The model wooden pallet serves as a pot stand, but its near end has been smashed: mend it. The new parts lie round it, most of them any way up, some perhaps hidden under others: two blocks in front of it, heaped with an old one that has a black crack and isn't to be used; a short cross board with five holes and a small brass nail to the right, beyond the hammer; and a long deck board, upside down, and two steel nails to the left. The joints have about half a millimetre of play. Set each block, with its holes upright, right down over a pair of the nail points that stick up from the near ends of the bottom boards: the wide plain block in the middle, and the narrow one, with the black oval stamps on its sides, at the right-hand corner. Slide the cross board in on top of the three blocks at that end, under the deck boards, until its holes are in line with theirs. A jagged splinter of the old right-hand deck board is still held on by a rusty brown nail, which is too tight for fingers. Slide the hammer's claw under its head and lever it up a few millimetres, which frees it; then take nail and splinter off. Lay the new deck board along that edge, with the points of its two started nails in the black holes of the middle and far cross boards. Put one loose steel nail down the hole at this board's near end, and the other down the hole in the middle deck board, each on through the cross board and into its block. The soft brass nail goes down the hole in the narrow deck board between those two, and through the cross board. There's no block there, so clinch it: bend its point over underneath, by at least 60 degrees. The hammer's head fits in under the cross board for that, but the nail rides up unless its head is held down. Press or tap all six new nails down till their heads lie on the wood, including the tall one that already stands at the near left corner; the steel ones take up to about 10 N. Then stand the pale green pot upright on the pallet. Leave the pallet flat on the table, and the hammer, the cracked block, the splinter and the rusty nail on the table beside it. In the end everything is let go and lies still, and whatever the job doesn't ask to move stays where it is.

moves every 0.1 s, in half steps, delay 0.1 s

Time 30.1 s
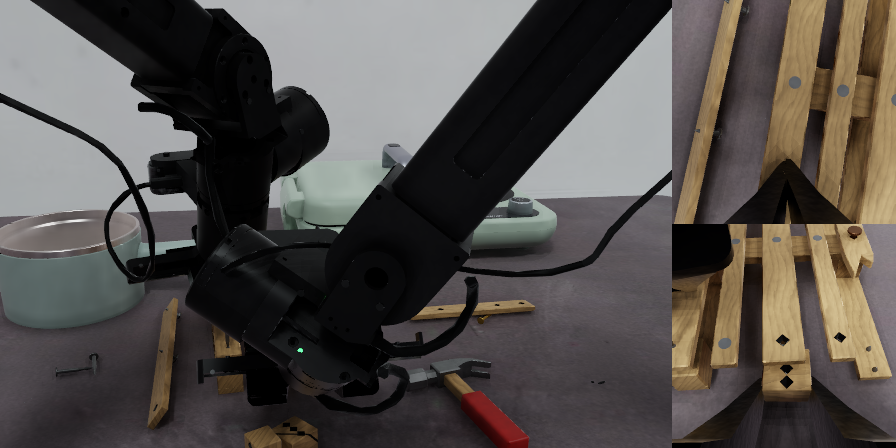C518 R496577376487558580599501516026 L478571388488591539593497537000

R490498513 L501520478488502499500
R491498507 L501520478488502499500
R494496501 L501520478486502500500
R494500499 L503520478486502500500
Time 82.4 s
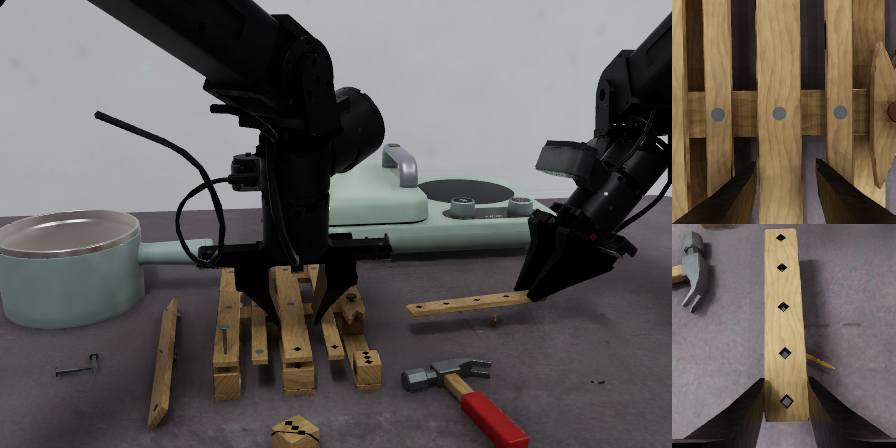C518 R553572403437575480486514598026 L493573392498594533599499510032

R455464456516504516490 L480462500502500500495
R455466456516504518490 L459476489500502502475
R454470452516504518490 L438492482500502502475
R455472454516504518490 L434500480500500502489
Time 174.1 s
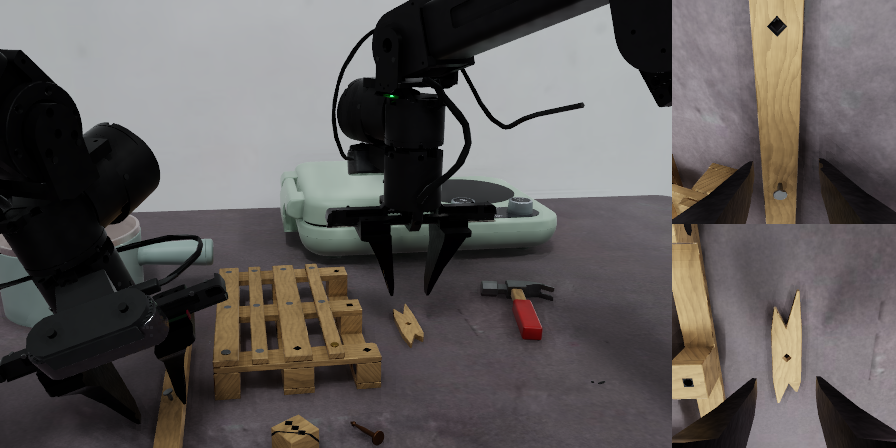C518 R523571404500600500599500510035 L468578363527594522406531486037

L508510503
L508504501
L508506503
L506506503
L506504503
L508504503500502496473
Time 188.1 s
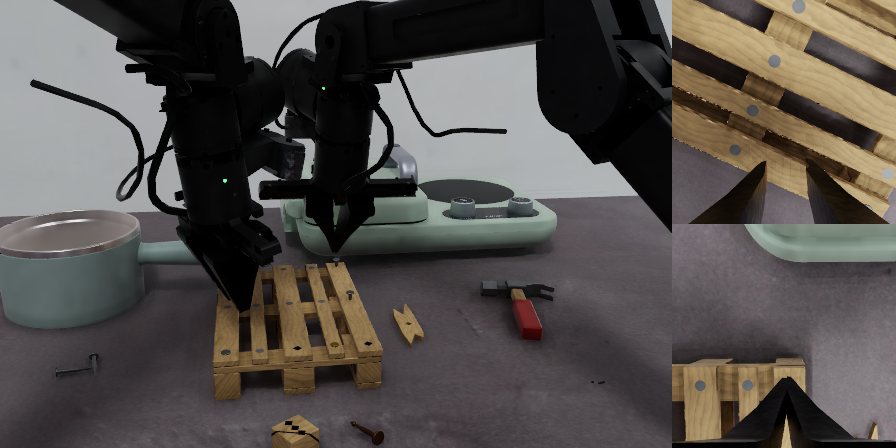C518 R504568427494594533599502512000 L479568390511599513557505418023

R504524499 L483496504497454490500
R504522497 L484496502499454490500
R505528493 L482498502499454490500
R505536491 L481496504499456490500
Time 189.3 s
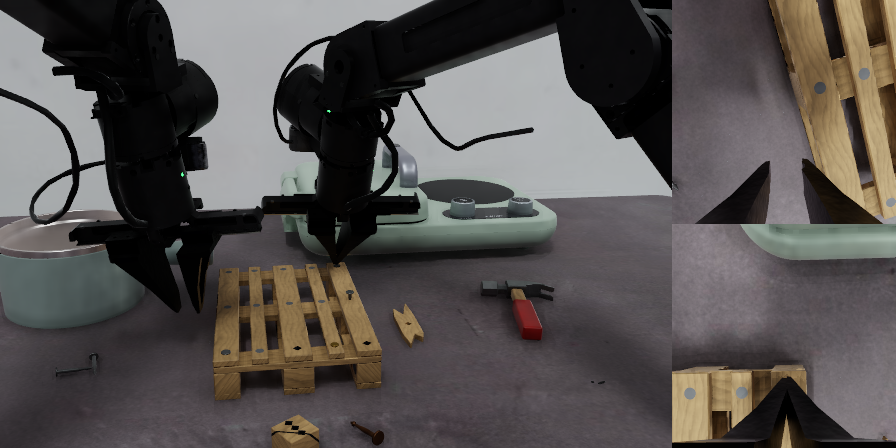C518 R504571427492591540599504511000 L468568388515598514598487488019

R509546479487500492500 L479498504497454492500
R509546479487500492500 L479498504499454492500
R509546479487500492500 L479498504499454492500
R509546479487500492500 L479496505499454492500
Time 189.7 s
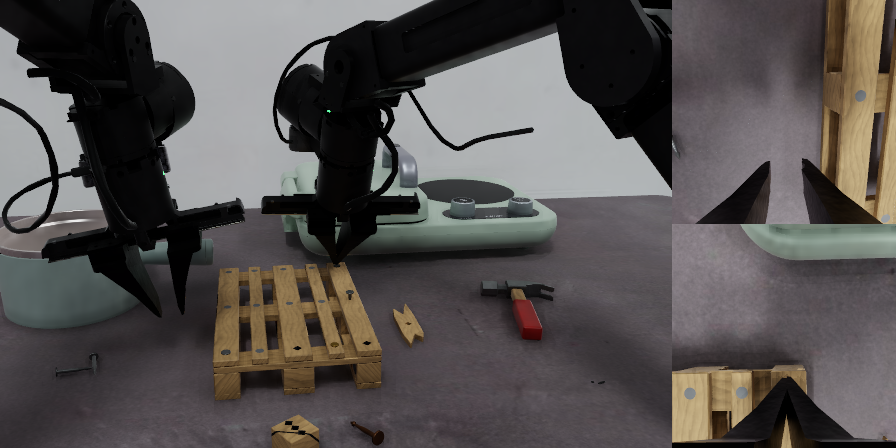C518 R504571427492591540599504511000 L465568387516598514597481516018

R509546479487500492500 L477496505497454492500
R509546479487500492500 L477498503497456492500
R509546479487500492500 L477498503497456494500
R509546479487500492500 L477498503497456494500
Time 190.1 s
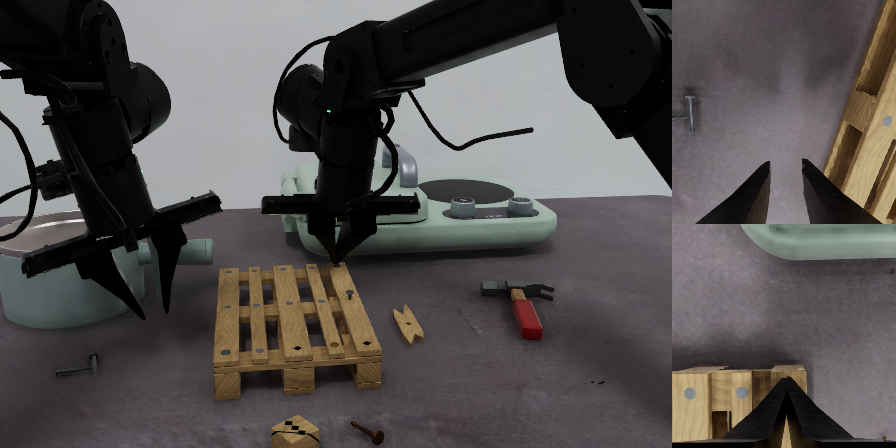C518 R504571427492591540599504511000 L461568386518597515588477543018

R509546479487500492500 L483496506500470496500
R509546479487500492500 L485496504500472496500
R509546479487500492500 L485498504499470496500
R509546479487500492500 L483498504498472498500
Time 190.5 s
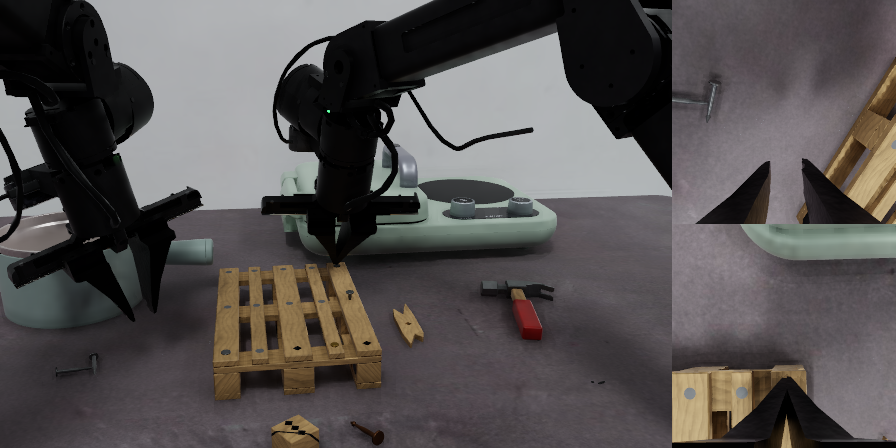C518 R504571427492591540599504511000 L458568386519597516576475560018

R509546479487500492500 L481498504498470498500
R509546479487500492500 L481498504499468496500
R509546479487500492500 L481498504500470496500
R509546479487500492500 L487498504502482500500
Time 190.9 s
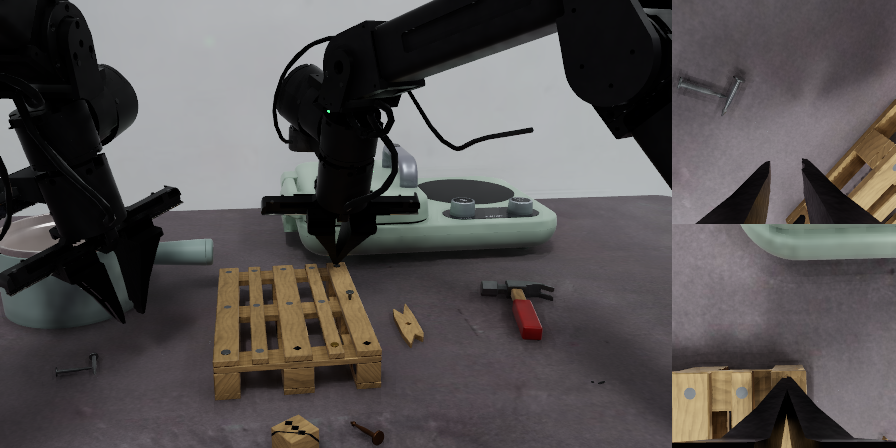C518 R504571427492591541599504511000 L456568386519597516565475572018

R509546479487500492500 L493498505502492502500
R509546479487500492500 L495498507
R509546479487500492500 L495498505
R509546479487500492500 L495498505
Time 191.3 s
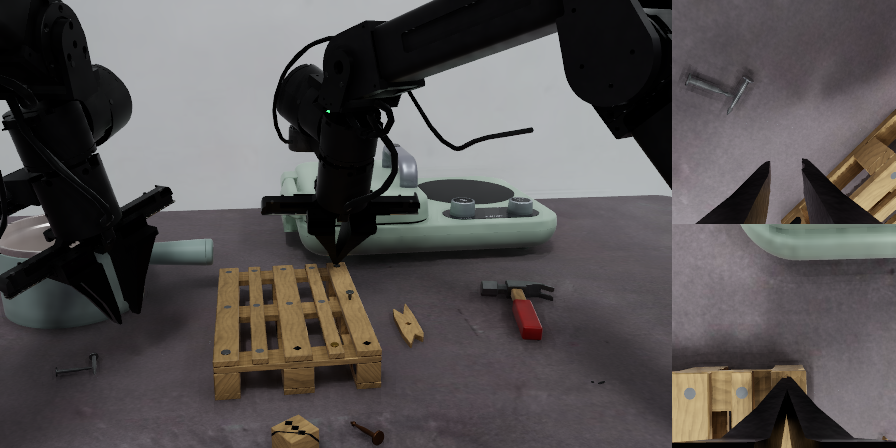C518 R504571427492591541599504511000 L455568385520597517559475576018

R509546479487500492500 L495498505
R509546479487500492500 L495498505
R509546479487500492500 L495498505
R509546479487500492500 L498498504
R509546479487500492500
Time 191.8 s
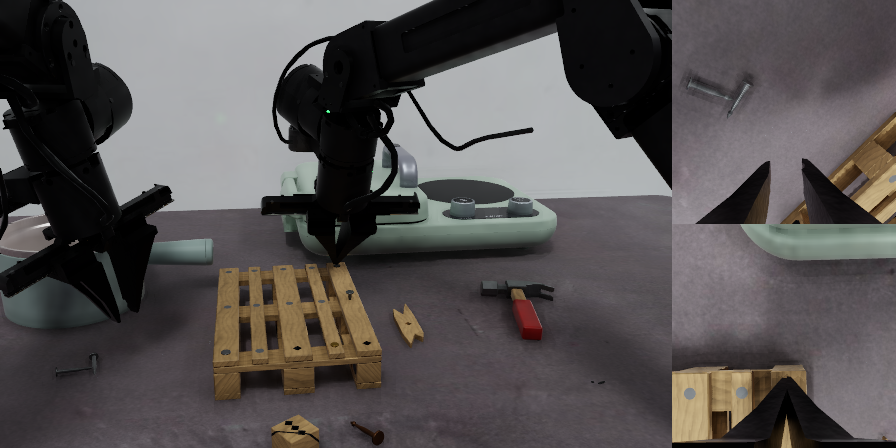C518 R504571427492591541599504511000 L455568386518597517559475577018

R509546479487500494500
R509546479487500494500
R509546479487500492500 L492500499499484496500
R509546479485500492500 L484500498495468493500
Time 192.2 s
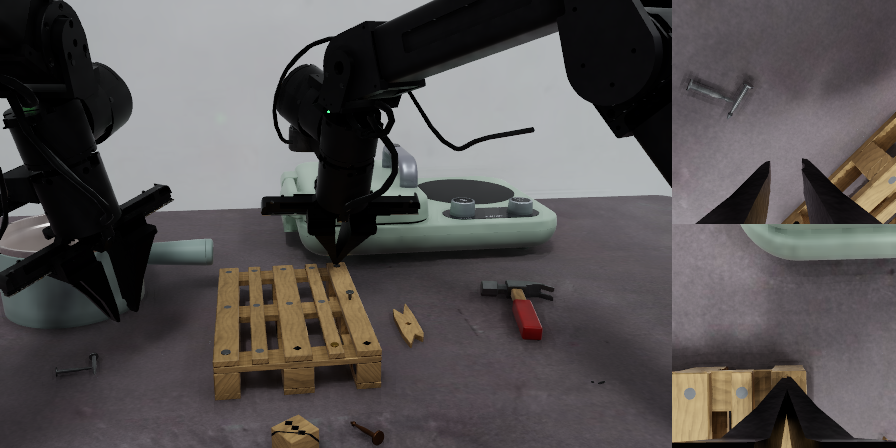C518 R504571427492591541599504511000 L455568386518597518558475577018

R509546479485500492500 L478502495493460491500
R509546479487500494500 L481502492493458489500
R509546479487500494500 L481502492494456487500
R509546479487500494500 L483502494492456487500
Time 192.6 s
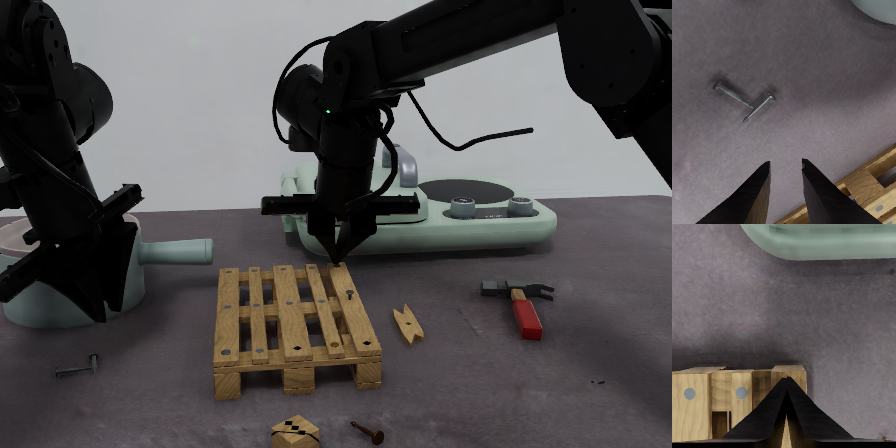C518 R504571427492591541599504511000 L450568386518597519536475590018

R509546479485500492500 L483502494492456487500
R509546479485500492500 L483502492492458487500
R509546479487500492500 L483502492492458487500
R509546479487500494500 L483502492492458487500
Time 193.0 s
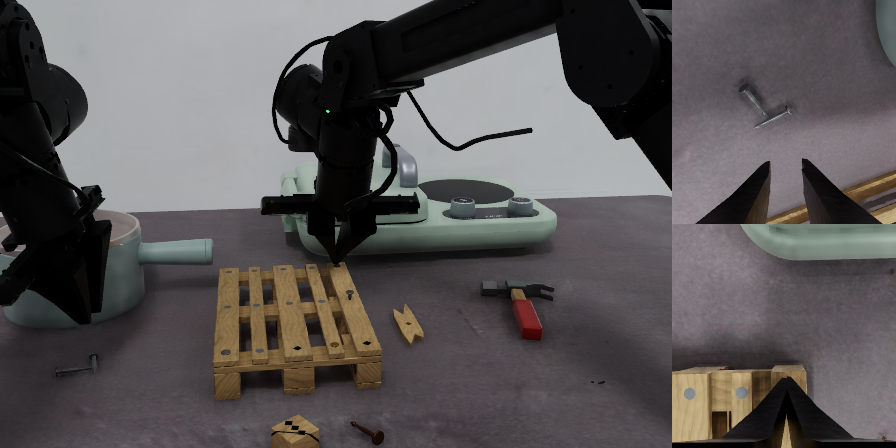C518 R504571427492591541599503511000 L447568385518596520512477597018

R509546479487500494500 L491502493495472491500
R509546479487500494500 L493502493495476493500
R509546479485500492500 L491502493493472491500
R509546479485500492500 L489502493493474491500
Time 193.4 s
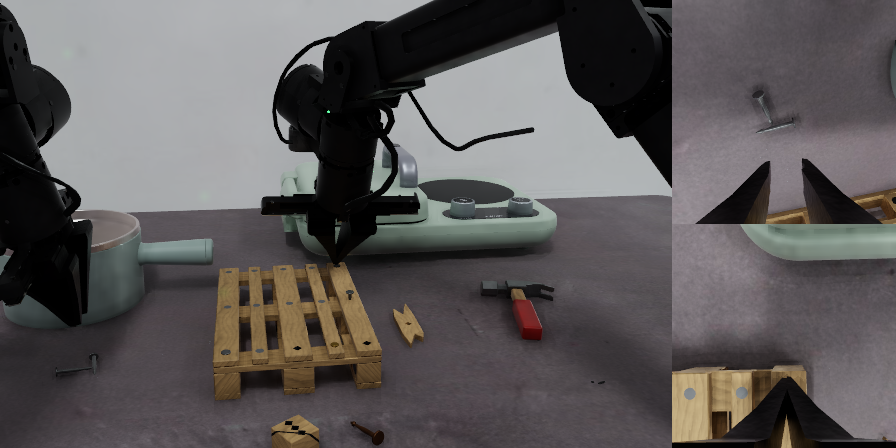C518 R504571427492591541599504511000 L444568385519596521491480598018

R509546479487500494500 L489502491493472491500
R509546479487500494500 L489504491493470491500
R509546479487500494500 L489504491493472491500
R509546479485500492500 L495502493497484494500
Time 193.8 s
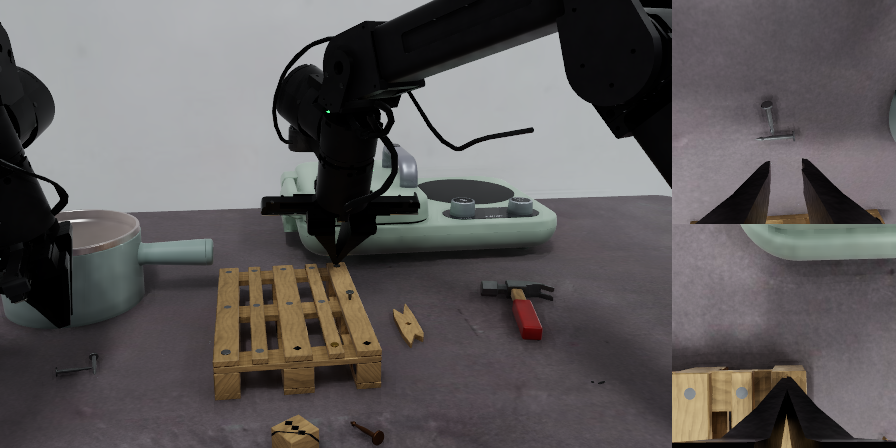C518 R504571427492591541599504511000 L441569384518596522470485594018

R509546479485500492500 L501500494499494496500
R509546479487500494500 L503500494
R509546479487500494500 L503502494
R509546479487500494500 L503502494
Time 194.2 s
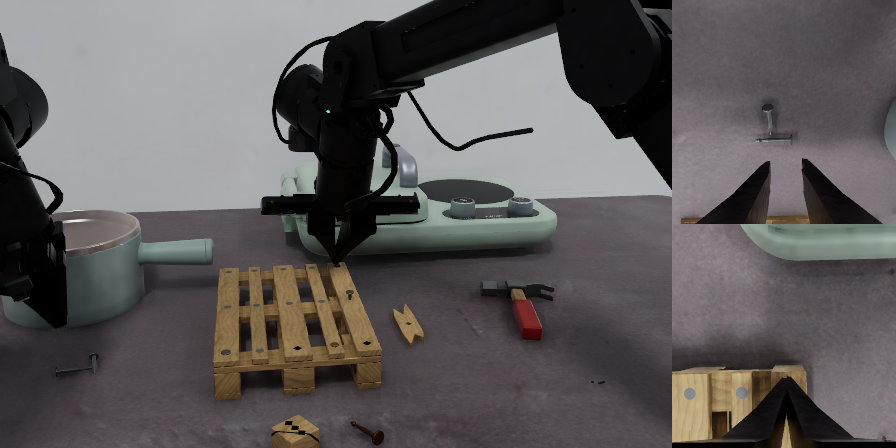C518 R504571427492591541599504511000 L441568384519596522466485593018

R509546479485500492500 L503502494
R509546479485500492500 L501502494
R509546479487500494500 L500502496
R509546479487500494500
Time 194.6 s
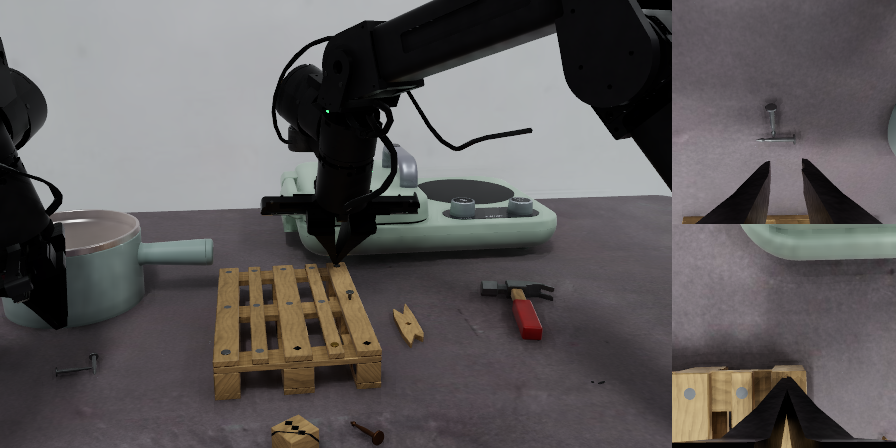C518 R504571427492591541599503511000 L441569384519596522465486593018

R509546479487500494500
R509546479485500492500
R509546479485500492500
R509546479487500494500
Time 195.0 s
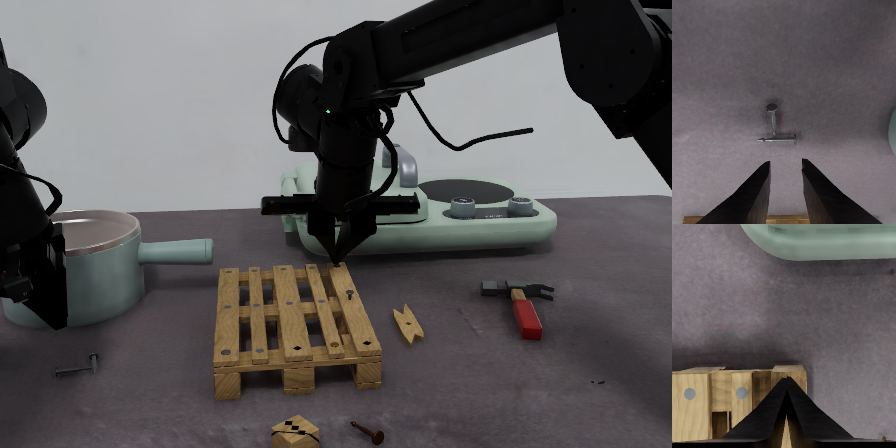C518 R504571427492591541599503511000 L441569384520596522465486593018

R509546479487500494500
R506526487487500494500
R503506492485500492500
R503484492487500494500
